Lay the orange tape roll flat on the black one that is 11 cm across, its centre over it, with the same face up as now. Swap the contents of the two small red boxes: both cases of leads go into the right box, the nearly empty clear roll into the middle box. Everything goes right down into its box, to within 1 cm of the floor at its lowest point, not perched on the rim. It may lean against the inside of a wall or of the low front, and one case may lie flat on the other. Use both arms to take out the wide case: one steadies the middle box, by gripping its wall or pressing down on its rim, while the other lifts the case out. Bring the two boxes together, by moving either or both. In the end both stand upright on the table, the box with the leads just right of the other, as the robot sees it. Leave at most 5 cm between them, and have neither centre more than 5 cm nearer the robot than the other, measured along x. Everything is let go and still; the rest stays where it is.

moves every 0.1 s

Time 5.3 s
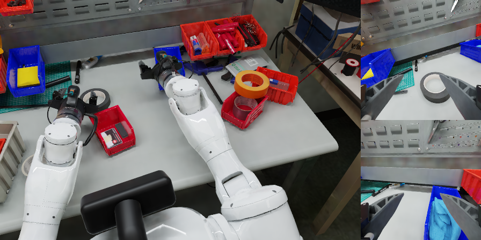C547 R472673488460521589591500541078e538685356 L412679453488524596597524506077e413687306

R518497496493501497477 L500498493493501494460
R535493492486501494478 L501496487486503488460
R556480490483502493487 L499484483483503484465
R565479487480503492500 L498483481481502483484
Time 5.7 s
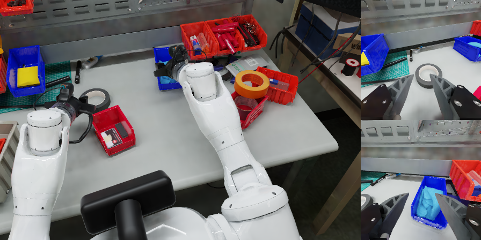C547 R487672484464542583592502539056e546678359 L414680447498545589600506499032e409682310

R571480486481503492500 L498482480481502483494
R581491482478502488500e605393513 L494492471475502483500e415413503
R600499478476503486500e599385497 L489498460468500481500e421400501
R617502477476505487500e586383482 L484497452464497480500e431391499
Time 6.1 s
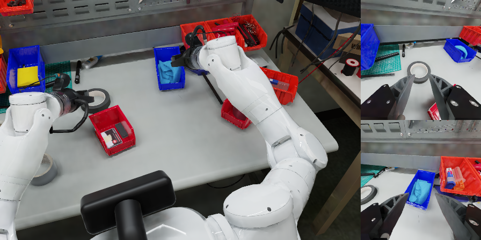C547 R503666479466560572591501542056e570653364 L419676443511558581599490494029e393666312

R627505479480507489500e568401468 L481498442461493481500e444394497
R621508477483506492500e550423462 L477497434459490482500e457401496
R617510476487505495500e540447458 L476499427460485488500e466410492
R614511475489504498500e534467457 L477500423462482493500e474418490
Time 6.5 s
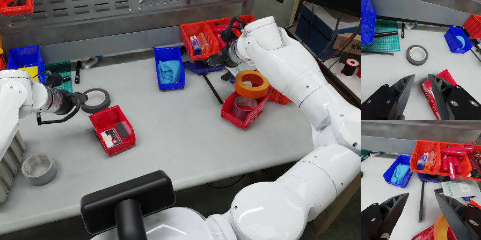C547 R535666474474573563592498540056e587630356 L418677431517577562597475504029e382645313

R613514475492503499500e531487458 L481500437471485497500e482436490
R604516475495502501500e525502462 L483499454480490500500e488453491
R577514481497501501500e516507473 L486498476490494502500e493472493
R548508488 L493497495498498502500
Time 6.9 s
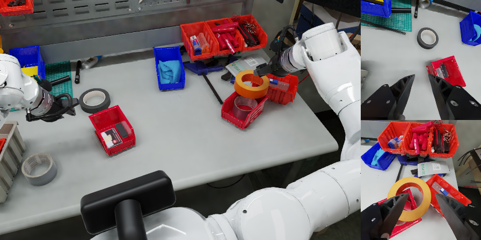C547 R570671466476577559592499539056e595628344 L413677417512588545595476520029e378631311

R519502495
R509501498
hold
hold
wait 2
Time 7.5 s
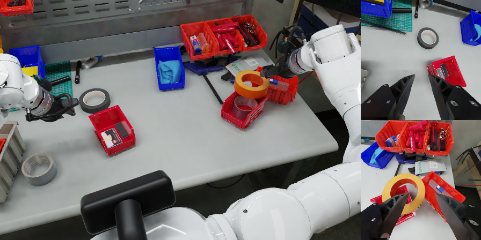C547 R573672465475577559592500539056e595628343 L413677417512588545595477520029e379630312

R498512502497500502486 L517500495499493505500
R497524504494499503486 L535500490498485510500
R497531510495500501492 L556499485498483515500
R496530515 L559498483497481517500e543465545
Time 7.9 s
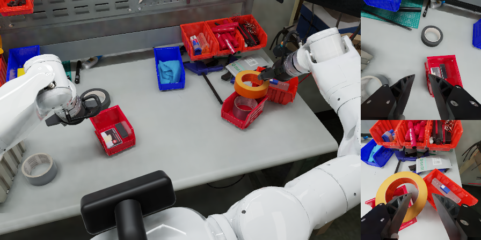C547 R571679468472579555592504540042e593628347 L427677412488590542589491544029e385626319

R496523512 L542507492498489511500e535469532
R499517508 L516512503500496508500
R501508504 L494528511500497504500
R501504501 L492537515
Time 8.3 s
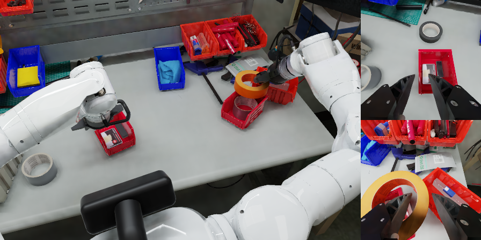C547 R570685471473579555592504539042e591627350 L434684414477588541587499550029e394620328

L490534511e503500502
L494524507e503492502
L494508505
L496502502
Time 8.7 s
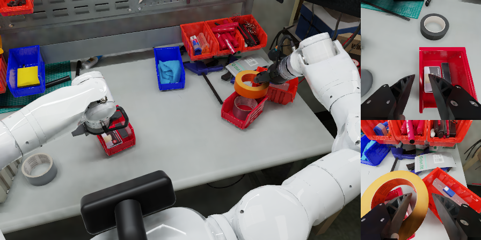C547 R570685471473579555592504539042e591627350 L432692417477589540587500550029e394620328

hold
hold
hold
R500500500500500500460 L500500501500499500472
R500500500500500500460 L500500500500499500472
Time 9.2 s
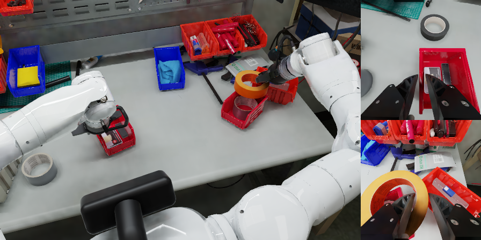C547 R570685471473579555592504539025e591627350 L431692417477589540586500551010e395620328

R500500500500500500472 L500500500500500500485
R500500500500500500478
R500500500500500500478
R500500500500500500478
R495487500
R491474500
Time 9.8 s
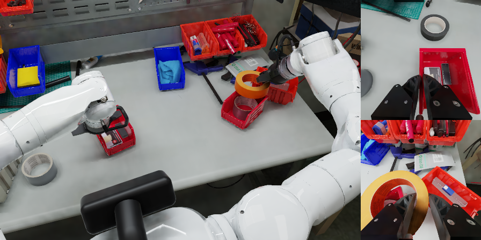C547 R570683470474580554592504538023e591627350 L431692417477589540586500551003e394620328

R467475503502498501490 L500500500500505500498
R447484503502497501490 L500500501500510500498e493491492
R431495500501496500490 L499500501500512500498e491490491
R426498500502496500490 L497500501500512500498
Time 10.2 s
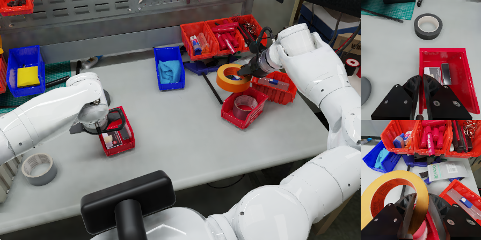C547 R550678471473579555592504540023e589626353 L432692418483589543593499538003e392618326

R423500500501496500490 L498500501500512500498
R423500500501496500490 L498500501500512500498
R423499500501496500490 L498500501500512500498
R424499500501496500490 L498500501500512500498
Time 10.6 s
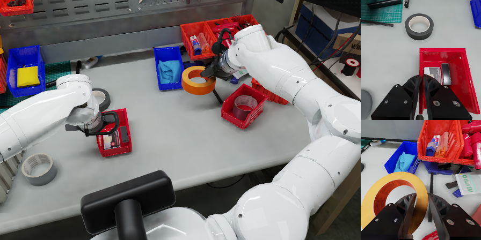C547 R520679472471578555590503544014e581625362 L432692418491589545598499521003e388618322

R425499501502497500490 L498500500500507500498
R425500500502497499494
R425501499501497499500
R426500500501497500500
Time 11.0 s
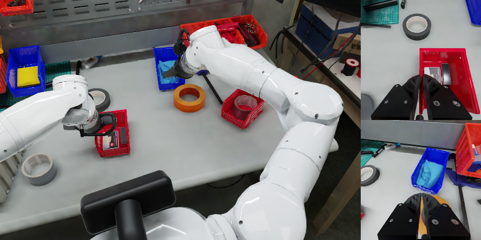C547 R489679472469578555588501547000e568624371 L431692418493589545599499517003e387618321

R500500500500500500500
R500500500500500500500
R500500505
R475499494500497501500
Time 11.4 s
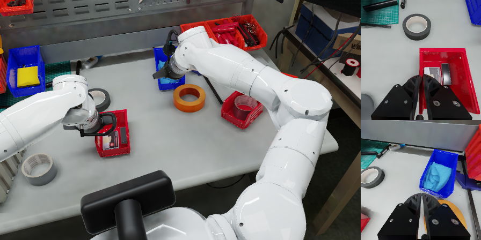C547 R485679471469578555588501548000e564624374 L431692418493589546599499517003e387618321

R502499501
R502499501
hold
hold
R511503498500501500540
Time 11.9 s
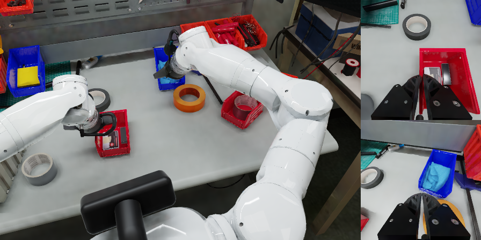C547 R486679472469577555588501547005e566624373 L431692418493589546599499517003e387618321

R523507495500502500540
R542514490500503500540
R553519486500504499520
R558522485500504499507
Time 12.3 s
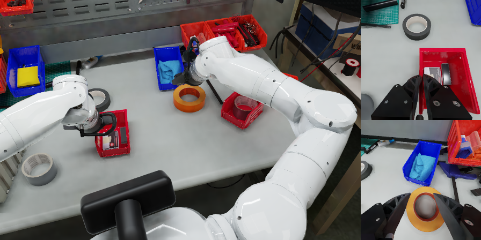C547 R504685468472577557590501543049e577626365 L431692418493589546599499517003e387618321

R554521484500504499500
R543517487499503499500
R531513490499502500500
R514507494
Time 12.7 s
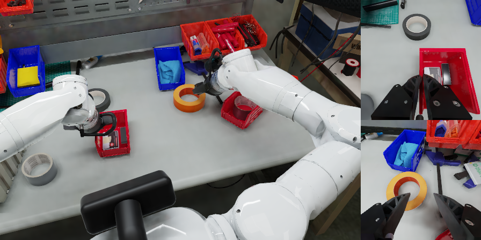C547 R520690464475577558592500539050e586628357 L431692418493589546599499517003e387618321

R505504498
R498500499
hold
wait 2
R495512507500499499491
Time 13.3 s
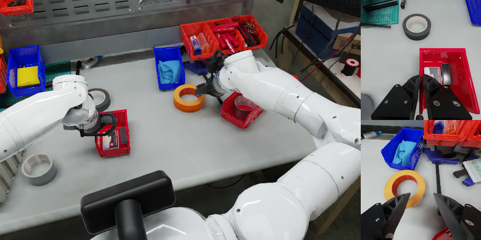C547 R520691464475577558592500539048e586629357 L431692418493589546599499517003e387618321

R492524515500499499491
R492531518499500500495
R495529519
R497522515
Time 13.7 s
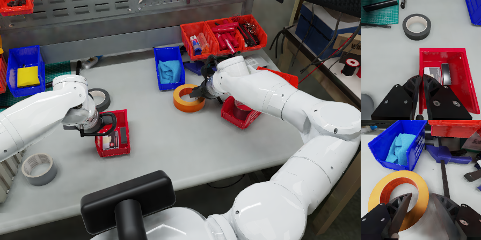C547 R516701471475577558592501539042e580630363 L431692418493589546599499517003e387618321

R498516510
R501508505
R501503501
hold
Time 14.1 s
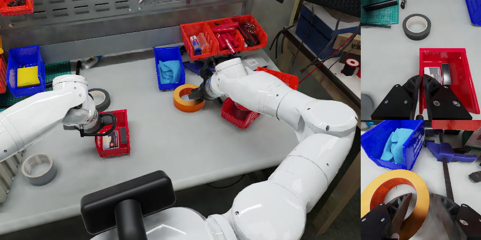C547 R516704473475578558592500539042e578631364 L431692418493589546599499517003e387618321

hold
R501500501500500500460
R500500501500500500460
R501500500500500499473
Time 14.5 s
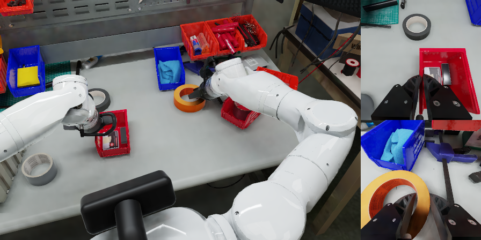C547 R516704473475578558592501539025e578631364 L431692418493589546599499517003e387618321

R501501500500500499476
R501501500500500500476
R500500500500500500476
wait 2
R500492498
R499483497
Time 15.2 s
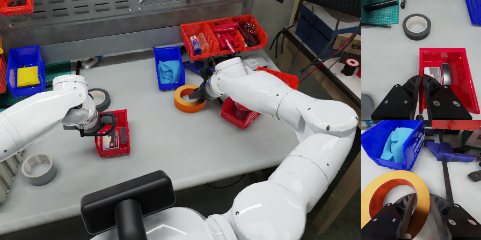C547 R516703472476578557592500539025e578631364 L431692418493589546599499517003e387618321

R497475497
R496472498
R497481499
R498491501
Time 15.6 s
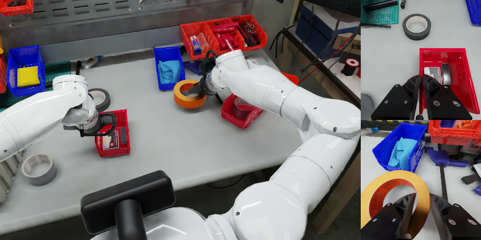C547 R516696471476578557592500539025e580629363 L431692418493589546599499517003e387618321

R498496501
R498497501
R498497501
R499497501
R499497501
R499498500
hold
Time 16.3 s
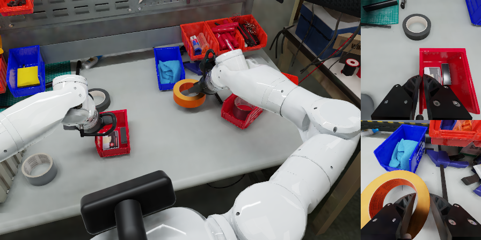C547 R515696471475578558592500539025e579629363 L431692418493589546599499517003e387618321

hold
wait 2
R482496497
R464492494501499500490
R443489490501496500490
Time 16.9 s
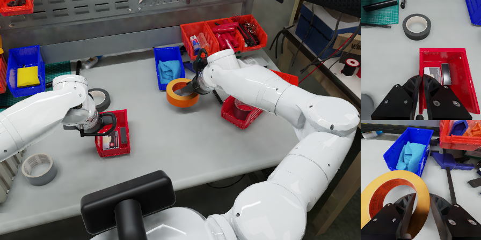C547 R507694470475578558592500539025e576629366 L431692418493589546599499517003e387618321

R440489489500497500490
R436489491501497500490
R436490494501497499490
R437494497500497499490
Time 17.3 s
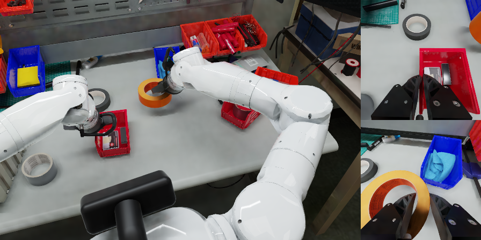C547 R481690466474578557590499543025e563627374 L431692418493589546599499517003e387618321

R438495502501497500490
R440498506
R440502507500498499490
R441504509
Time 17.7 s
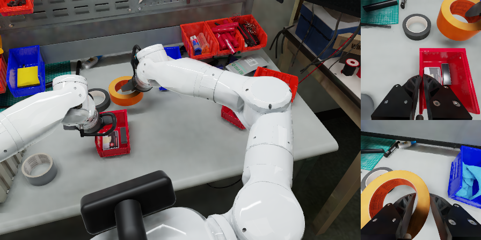C547 R456689468472577557589498546025e543627380 L431692418493589546599499517003e387618321

R442503510500499500490e440509506
R446505509500499500490e443509501
R450507508500499500490
R459507508500499499490
